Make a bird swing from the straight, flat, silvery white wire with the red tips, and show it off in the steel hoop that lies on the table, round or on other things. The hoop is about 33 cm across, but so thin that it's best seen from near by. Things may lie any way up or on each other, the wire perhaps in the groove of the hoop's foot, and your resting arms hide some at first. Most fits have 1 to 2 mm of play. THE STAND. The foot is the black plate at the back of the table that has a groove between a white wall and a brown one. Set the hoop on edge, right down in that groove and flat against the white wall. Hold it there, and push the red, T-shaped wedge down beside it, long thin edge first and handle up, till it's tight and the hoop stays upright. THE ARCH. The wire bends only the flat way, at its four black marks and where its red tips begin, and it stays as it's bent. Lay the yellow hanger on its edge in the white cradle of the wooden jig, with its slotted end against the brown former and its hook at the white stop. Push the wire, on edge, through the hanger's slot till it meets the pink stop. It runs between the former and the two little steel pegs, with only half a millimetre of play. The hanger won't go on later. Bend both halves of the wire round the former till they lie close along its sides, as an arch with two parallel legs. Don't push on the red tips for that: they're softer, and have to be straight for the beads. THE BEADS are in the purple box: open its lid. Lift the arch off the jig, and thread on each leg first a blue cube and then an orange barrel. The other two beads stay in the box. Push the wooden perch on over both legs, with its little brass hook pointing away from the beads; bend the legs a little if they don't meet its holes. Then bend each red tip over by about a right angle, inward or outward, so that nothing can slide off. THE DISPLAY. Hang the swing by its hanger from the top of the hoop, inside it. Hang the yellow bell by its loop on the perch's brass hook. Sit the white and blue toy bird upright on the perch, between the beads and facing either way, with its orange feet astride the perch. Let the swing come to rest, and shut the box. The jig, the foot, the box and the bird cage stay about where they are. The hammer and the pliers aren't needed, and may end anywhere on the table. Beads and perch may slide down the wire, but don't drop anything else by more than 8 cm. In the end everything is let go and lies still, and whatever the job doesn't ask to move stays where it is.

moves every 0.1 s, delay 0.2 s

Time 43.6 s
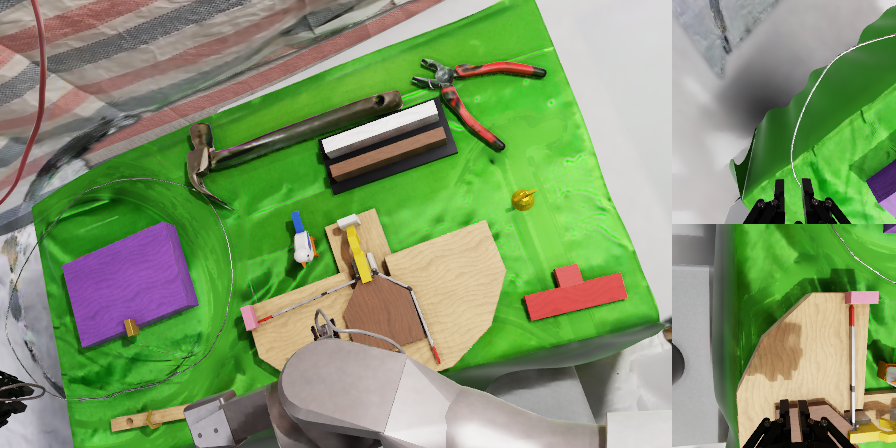C575 R458660239480598505469488594008e547575223 L351663219500600498541501591015e389565160

R467499539
R470499533
R474499530501501499500
R484501518
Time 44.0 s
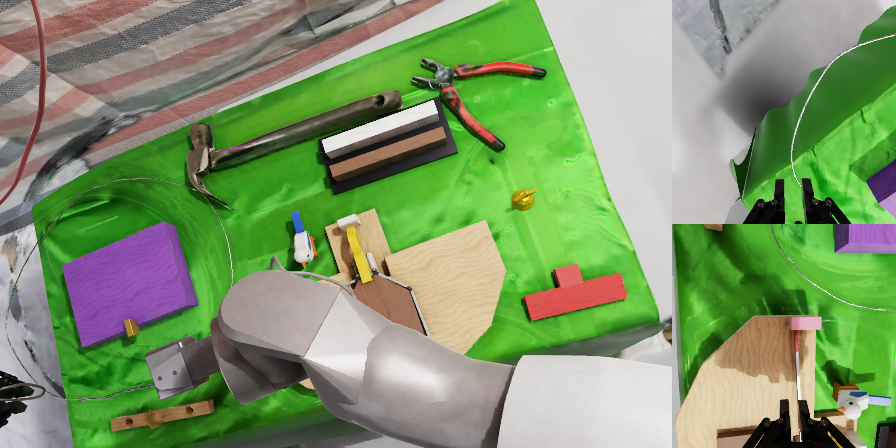C575 R447661252479598507468487594008e536572227 L351663219500600498541501591015e389565160

R491503509
R497508502
R498511499
R499512497
